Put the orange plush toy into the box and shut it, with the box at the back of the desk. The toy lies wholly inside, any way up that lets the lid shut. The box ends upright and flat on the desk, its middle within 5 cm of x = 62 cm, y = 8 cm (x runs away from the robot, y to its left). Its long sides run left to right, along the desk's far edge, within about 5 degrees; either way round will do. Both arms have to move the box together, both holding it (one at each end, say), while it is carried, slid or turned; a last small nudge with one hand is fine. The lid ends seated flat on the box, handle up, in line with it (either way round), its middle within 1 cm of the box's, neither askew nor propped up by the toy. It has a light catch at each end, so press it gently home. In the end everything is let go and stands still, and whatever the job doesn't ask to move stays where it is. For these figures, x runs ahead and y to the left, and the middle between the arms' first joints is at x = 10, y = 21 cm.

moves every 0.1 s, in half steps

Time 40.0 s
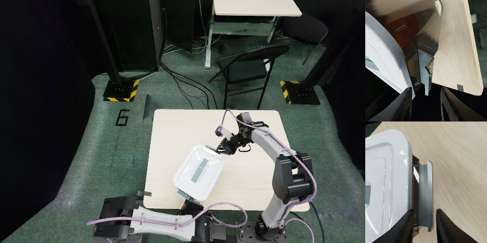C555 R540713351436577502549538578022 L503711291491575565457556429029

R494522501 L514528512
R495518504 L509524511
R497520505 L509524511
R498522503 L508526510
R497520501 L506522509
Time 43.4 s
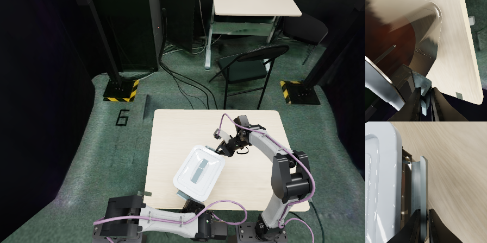C555 R539718351437578502549538579008 L505717293490577563457554428010

R513452516502510504500 L495454526506508499500
R525448531504518505500 L490450551508516498500
R534450546507526507500 L485454577513524499500
R544450557509532508500 L486462594516530498500
R547454562511534509500 L491470604517534499500
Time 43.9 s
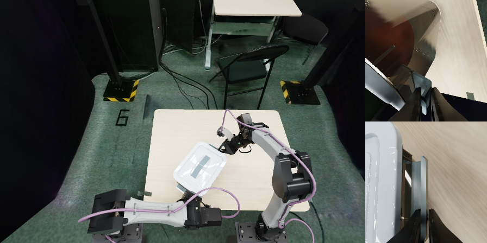C555 R544717353441580505559539570008 L503714300497581559450550429010

R550456566513534509500 L495472609520536499500
R540456560516528508500 L498472594520530499500
R537456560516528508500 L499472595520530499500
R538456563516530508500 L500472598520530499500
R541456565516532508500 L502470606518532498500
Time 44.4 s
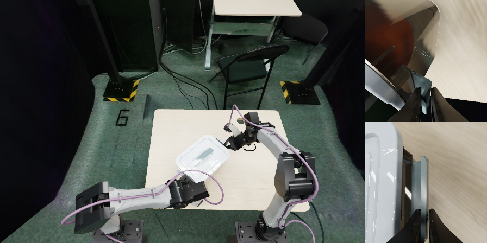C555 R550717359443581514570539560008 L501714314508581558438549439009

R539456564518532509500 L504470606519530496500
R539456561519530508500 L504470603519530496500
R537456560519530508500 L506472600518528495500
R535456559517530507500 L506470597518528495500
R536458557517530507500 L507468598518528495500
